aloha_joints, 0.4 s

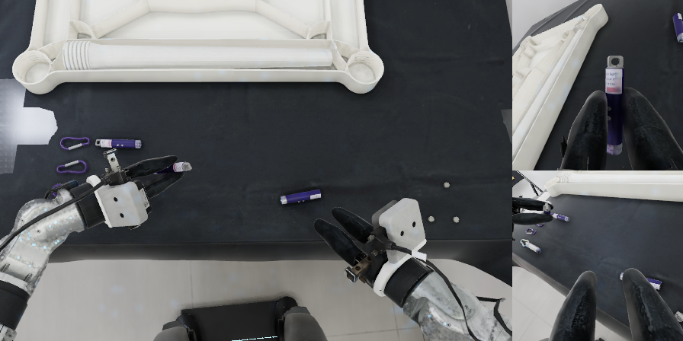R joints -5 -104 41 -44 85 -27 -5, 231 -127 135, 72 56 -42, 46 -83 -31, 19. L joints -44 55 -39 17 -23 -26 -36, 328 72 101, 41 -85 -33, -84 -21 -49, 12. Camera 149 -8 719, 26 -5 -96, -11 -99 3
[-0.768, 0.952, -0.676, 0.304, -0.403, -0.447, -0.631, 0.15, -0.081, -1.813, 0.712, -0.764, 1.490, -0.478, -0.087, 0.24]

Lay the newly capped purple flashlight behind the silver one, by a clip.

[-0.722, 0.983, -0.659, 0.222, -0.411, -0.352, -0.526, 0.00, -0.048, -1.962, 0.740, -0.667, 1.590, -0.541, 0.092, 0.25]
